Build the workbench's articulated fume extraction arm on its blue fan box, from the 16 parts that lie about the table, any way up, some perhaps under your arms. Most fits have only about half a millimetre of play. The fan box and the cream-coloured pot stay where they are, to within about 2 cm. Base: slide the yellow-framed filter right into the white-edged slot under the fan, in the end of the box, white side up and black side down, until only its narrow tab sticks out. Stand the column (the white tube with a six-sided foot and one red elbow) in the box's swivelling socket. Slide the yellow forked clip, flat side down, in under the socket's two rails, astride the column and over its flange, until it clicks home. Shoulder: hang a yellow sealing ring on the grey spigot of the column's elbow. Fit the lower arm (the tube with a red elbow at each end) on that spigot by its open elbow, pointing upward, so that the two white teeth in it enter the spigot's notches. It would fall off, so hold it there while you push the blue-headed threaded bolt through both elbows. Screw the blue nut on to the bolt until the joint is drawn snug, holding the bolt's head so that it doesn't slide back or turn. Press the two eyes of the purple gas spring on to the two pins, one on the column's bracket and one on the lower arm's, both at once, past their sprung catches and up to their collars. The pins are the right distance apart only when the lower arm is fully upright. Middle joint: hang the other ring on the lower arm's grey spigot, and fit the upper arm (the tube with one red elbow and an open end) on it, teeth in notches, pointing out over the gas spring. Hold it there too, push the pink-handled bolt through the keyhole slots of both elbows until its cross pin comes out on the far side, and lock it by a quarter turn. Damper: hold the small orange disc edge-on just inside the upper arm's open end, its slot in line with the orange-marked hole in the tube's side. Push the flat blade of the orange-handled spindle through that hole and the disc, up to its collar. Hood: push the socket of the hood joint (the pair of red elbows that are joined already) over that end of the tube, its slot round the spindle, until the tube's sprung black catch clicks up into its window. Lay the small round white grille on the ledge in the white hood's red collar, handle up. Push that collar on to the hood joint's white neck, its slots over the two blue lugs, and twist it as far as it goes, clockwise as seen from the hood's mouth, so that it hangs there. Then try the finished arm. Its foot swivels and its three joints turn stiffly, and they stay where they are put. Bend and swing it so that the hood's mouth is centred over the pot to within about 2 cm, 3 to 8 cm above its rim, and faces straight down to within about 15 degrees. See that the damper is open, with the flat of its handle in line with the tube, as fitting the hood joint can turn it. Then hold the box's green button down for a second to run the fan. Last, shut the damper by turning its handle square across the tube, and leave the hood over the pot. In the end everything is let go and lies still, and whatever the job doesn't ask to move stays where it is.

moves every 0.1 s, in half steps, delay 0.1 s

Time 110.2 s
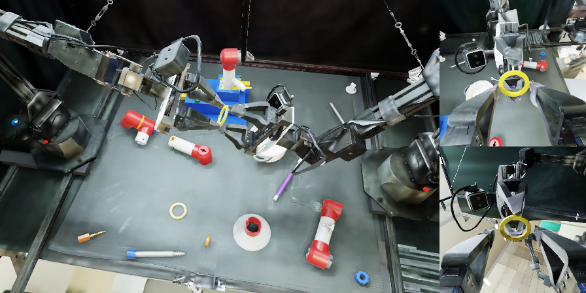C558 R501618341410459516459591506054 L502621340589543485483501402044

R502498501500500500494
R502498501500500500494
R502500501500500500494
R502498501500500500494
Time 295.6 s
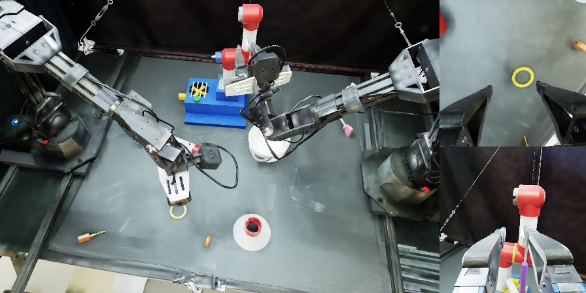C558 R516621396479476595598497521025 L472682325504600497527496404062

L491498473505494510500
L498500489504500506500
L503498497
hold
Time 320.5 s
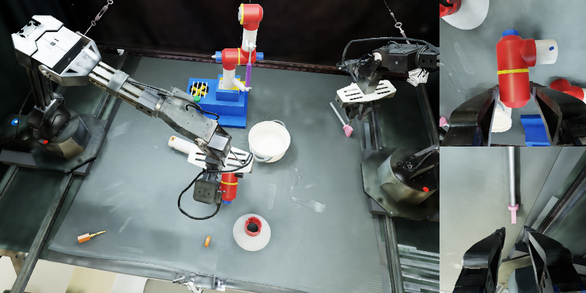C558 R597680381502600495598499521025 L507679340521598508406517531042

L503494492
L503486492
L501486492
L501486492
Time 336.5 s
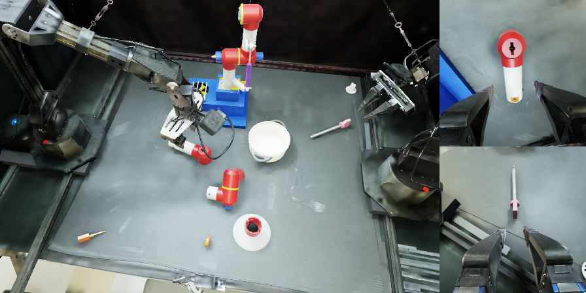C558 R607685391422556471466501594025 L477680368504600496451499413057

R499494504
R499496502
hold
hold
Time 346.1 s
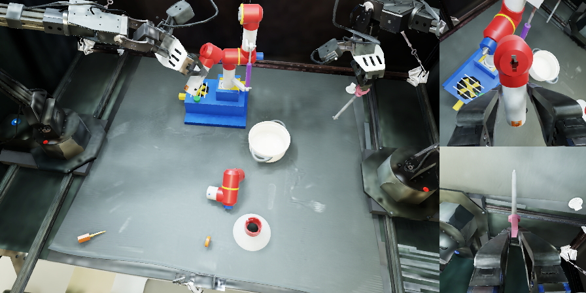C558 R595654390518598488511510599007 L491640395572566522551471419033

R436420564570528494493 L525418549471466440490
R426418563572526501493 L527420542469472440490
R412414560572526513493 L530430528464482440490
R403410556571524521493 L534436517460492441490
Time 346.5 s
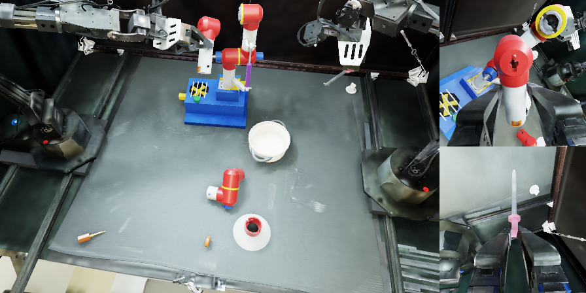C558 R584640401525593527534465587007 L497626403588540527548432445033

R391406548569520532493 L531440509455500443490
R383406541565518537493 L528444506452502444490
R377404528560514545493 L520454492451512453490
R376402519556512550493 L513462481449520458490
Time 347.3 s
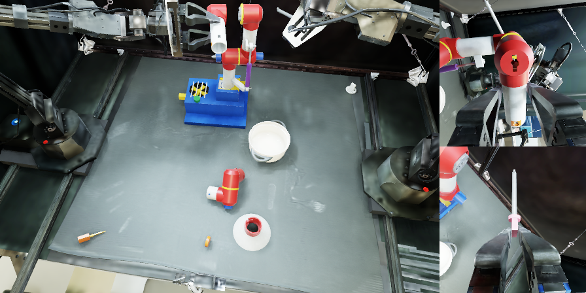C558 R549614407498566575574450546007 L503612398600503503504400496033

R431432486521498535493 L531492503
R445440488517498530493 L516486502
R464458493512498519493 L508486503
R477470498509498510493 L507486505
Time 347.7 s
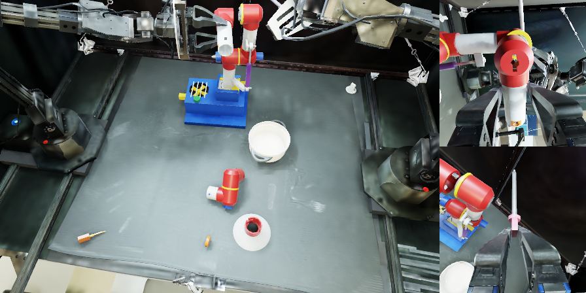C558 R539606404487556582583461540007 L506614397600503502503400499033

R487478500507498505493 L505484504506500496490
R487480500505498504493 L505482504506500496490
R489480500504498506493 L503488503
R489480500505498504493 L501496503
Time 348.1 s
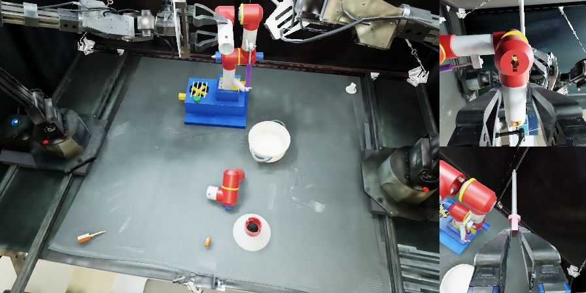C558 R538604404486554583583461540007 L507612398600502502502400497033

R492484499 L502496501
R494490498
hold
hold
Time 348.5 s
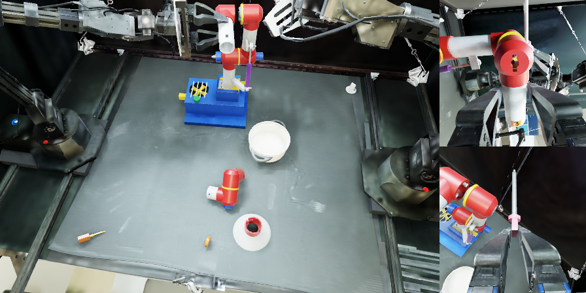C558 R537602404484553583583462540007 L507612398600502502502400497033

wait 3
L504500499
L508498501496500499490
L510498502
L511496500496500501490
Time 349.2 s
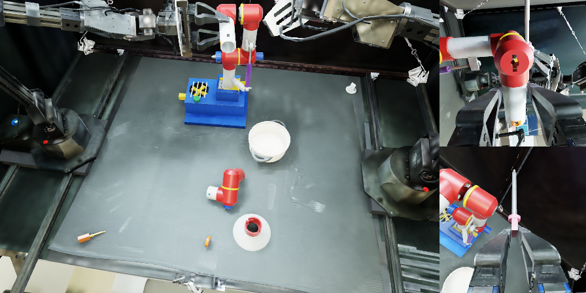C558 R537602404484553584583462540007 L508612398600501502502400497033

L508498496
L503500497
L501500496
hold
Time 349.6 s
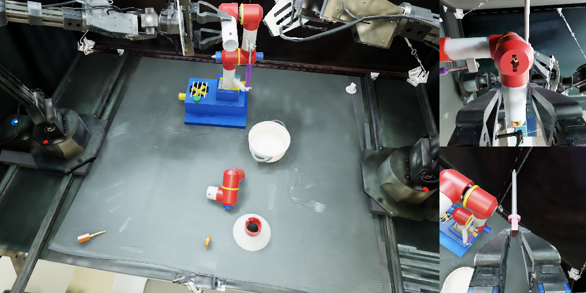C558 R537602404484553584583462540007 L509611398600501502502400499033

hold
hold
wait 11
L501502498504500499490
L503504497507500498490
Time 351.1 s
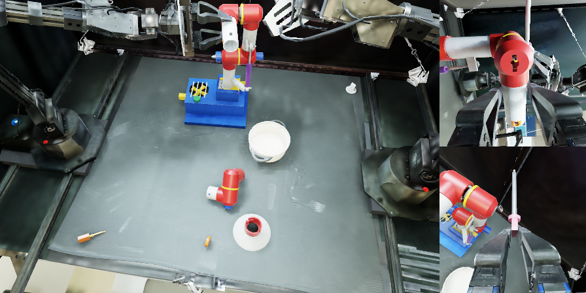C558 R537602404484553584583462540007 L509611398600502502502400499033

L504504499506500500490
L504506499
L504502501498500499490
L506500502494500500490
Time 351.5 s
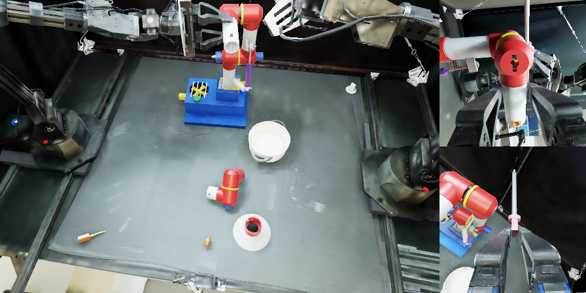C558 R537602404484553584583462540007 L510612398600501502501400497033

L506498502491500501490
L506496500489500500490
L504498499
L505502498
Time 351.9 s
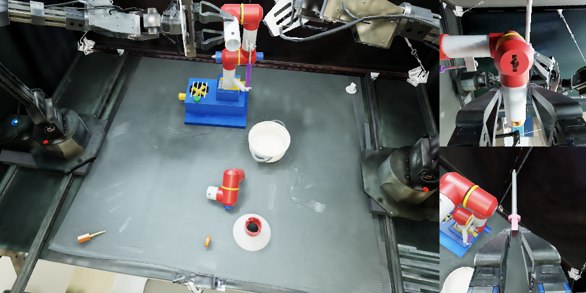C558 R537602404484553584583462540007 L511611398600501502501400502033

L507502498504500499490
L507504498508500501490
L505504498506502500490
L505502498
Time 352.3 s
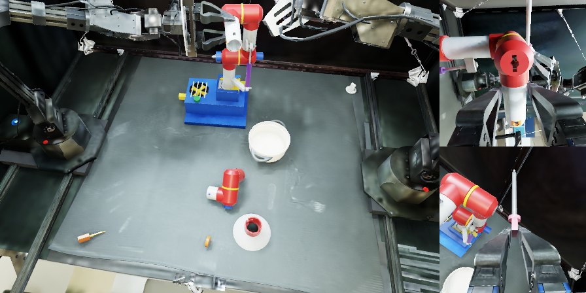C558 R537602404484553584583462540007 L511611398600501502501400500033

hold
hold
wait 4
R499500525507490498493
R499500549513482494493
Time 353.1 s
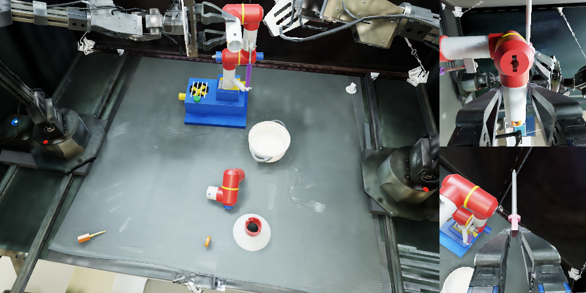C558 R535602404482552584582462542007 L512611398600501501501400499033

R511500576524474485493
R520498592532468482493
R524502592536460477493
R530502587539458476493
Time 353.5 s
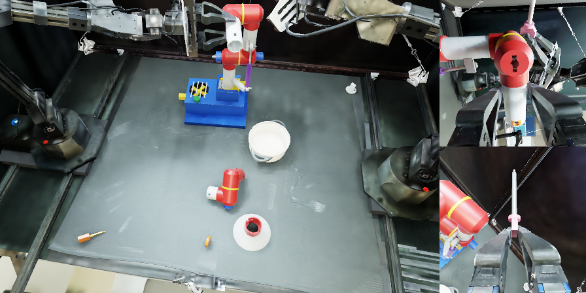C558 R536602417471541586571448548007 L512612398600501501501400499033

R534508570539458474493
R538512559537458473493
R541516538537458473493
R546520525537458475493
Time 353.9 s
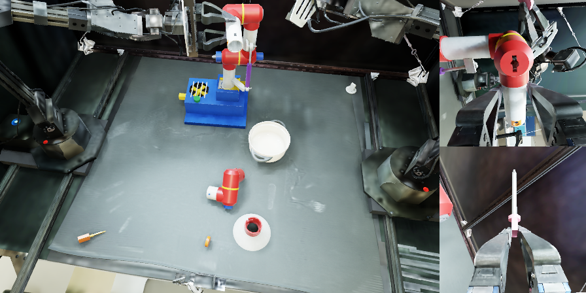C558 R541603429454527585546426549007 L512612398600501501501400499033

R549524507539458476493
R550526497538460478493
R552526480539462480493
R553526470538462484493
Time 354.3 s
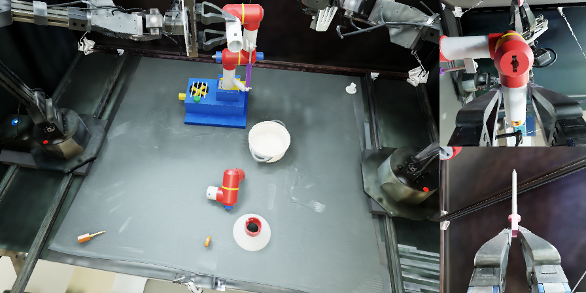C558 R550607430434514574517407533007 L512612398600501501501400499033

R555524454538464488493
R553530443538464488493
R550526433535468491493
R547524430532470495493
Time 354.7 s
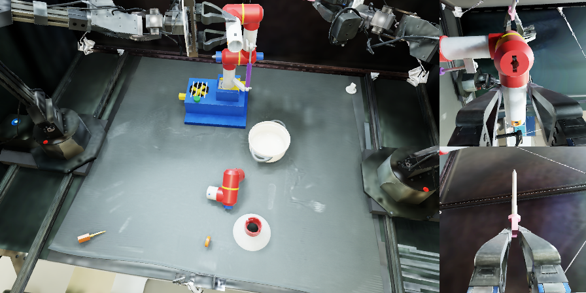C558 R559610421419504559503401511007 L512612398600501501501400499033

R524516441526478499493
R502514454519484501493
R484510473508490503493
R478506490
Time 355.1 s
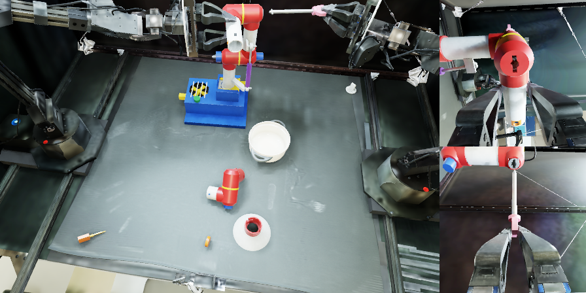C558 R561612412413499549499400496007 L512612398600501501501400499033

R484508498
R495508502497502503493
R502508505495504502493
R504508508495504502493
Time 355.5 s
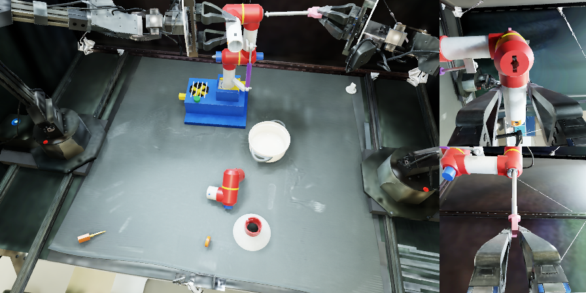C558 R558611411412497547500400495007 L512612398600501501501400499033

R502508505494504504493
R503508503494502504493
R501508503
R501506503
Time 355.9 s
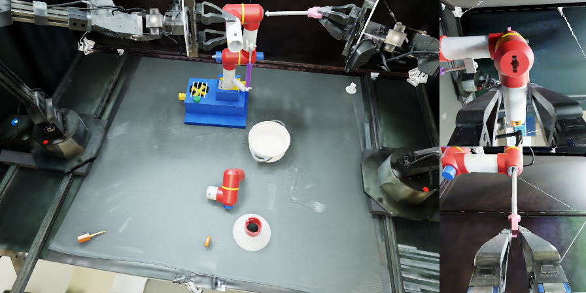C558 R559612411413497549501400496007 L512612398600501501501400499033

R501502503
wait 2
R497500501
R497504503
R495502502
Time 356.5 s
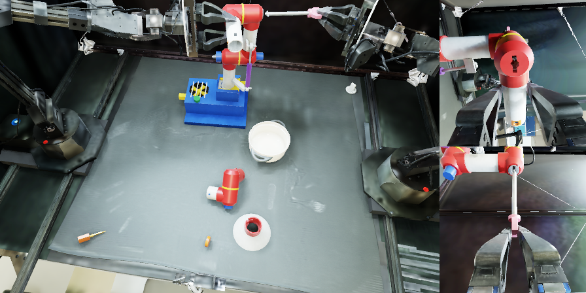C558 R559612412413497549502400497007 L512612398600501501501400499033

R493504502
R493500502
R496500501
hold
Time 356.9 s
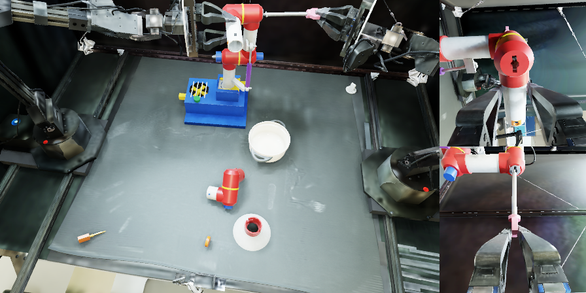C558 R558613412413497549502400498007 L512612398600501501501400499033

hold
hold
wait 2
R500498500502502501493
R501496498
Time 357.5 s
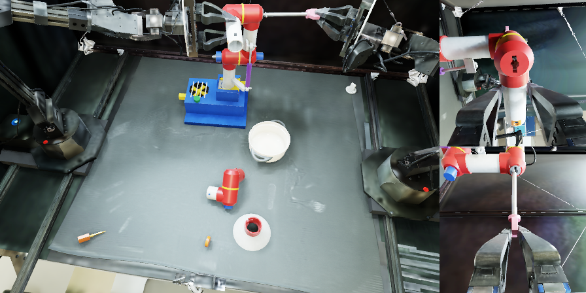C558 R558613412413497549502400497007 L512612398600501501501400499033

R501496498
hold
hold
hold
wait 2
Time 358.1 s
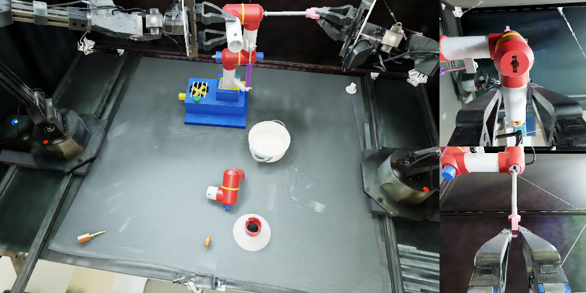C558 R558612412413497549502400497007 L512612398600501501501400499033

hold
R501500498
hold
hold
hold
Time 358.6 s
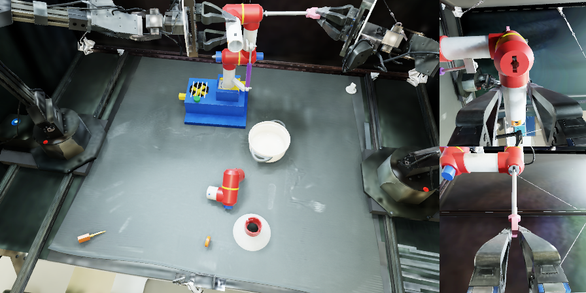C558 R558612412413497550502400497007 L512612398600501501501400499033

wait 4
R498498499
R496500501
R494500500
R494498500
R493498502
R493498502
